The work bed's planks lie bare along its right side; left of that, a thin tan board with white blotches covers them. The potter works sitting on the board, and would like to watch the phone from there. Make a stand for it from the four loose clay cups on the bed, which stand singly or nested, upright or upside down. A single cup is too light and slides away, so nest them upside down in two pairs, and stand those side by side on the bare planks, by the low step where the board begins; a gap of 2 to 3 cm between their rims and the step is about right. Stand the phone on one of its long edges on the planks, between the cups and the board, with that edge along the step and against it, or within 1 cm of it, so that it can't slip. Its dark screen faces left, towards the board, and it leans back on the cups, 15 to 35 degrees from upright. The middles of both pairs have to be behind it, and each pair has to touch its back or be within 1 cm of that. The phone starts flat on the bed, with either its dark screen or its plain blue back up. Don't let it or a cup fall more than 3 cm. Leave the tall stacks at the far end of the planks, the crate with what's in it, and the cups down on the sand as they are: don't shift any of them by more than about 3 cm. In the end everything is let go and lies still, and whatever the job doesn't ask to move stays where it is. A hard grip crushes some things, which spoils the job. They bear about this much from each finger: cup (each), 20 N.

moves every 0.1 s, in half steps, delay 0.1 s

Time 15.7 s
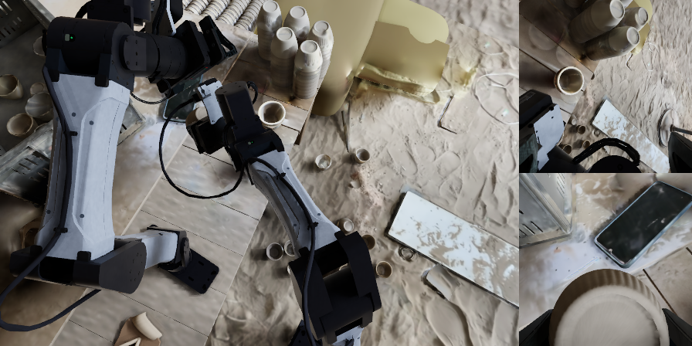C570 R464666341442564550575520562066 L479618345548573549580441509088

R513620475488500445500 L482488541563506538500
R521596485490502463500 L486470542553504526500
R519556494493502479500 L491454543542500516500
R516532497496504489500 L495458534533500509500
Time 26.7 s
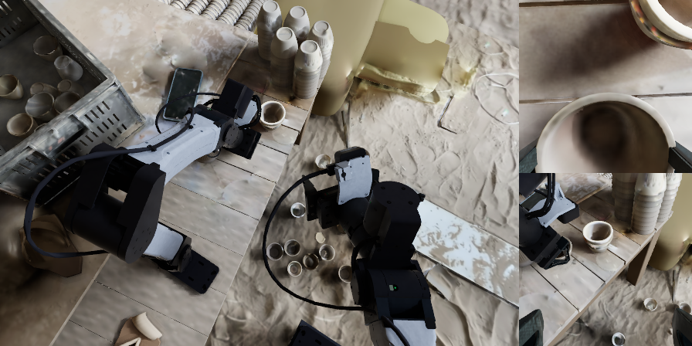C570 R528642304474551582595500531083 L486691343515593533590501457069

hold
hold
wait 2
R485498526498494521500 L500462500
R468498552497490542500 L500428500498498498500
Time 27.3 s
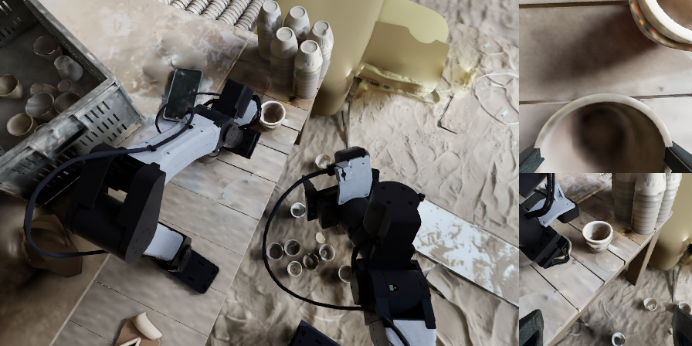C570 R528642304474551582595501530083 L486691343515593532590501457067

R451496578495484562500 L498406502490490490500
R438484591496478575500 L502396508485482479500
R432460594503476581500 L498416502471472467500
R429448597506476585500 L494440493455464461500
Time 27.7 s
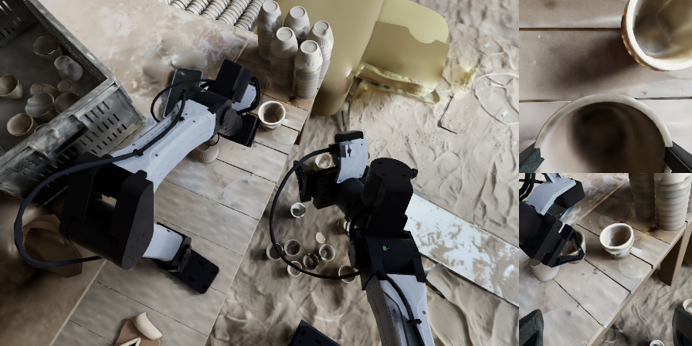C570 R524648315458548577591528532083 L486678346518593531592495462067

R428446593506476587500 L499454488447460454500
R428446593506474587500 L505462487442460451500
R431446590506474585500 L511464483440460447500
R431442588507474582500 L513456485441460445500
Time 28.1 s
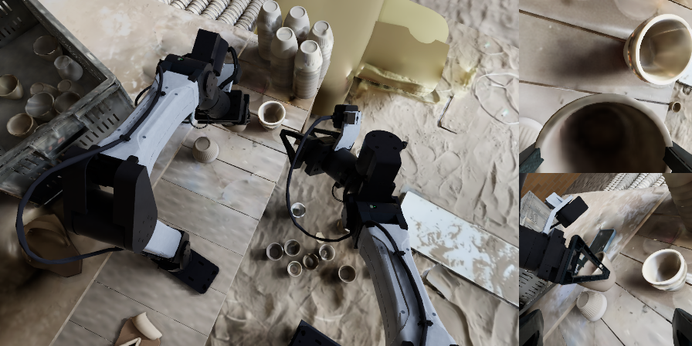C570 R516648330438529573570562535083 L484670348531593517595471486067

R428438585507472582500 L516452488443460445500
R430438583507472582500 L516448490443460445500
R436440575509474578500 L518446490443458443500
R443444567508476574500 L517444492443458443500
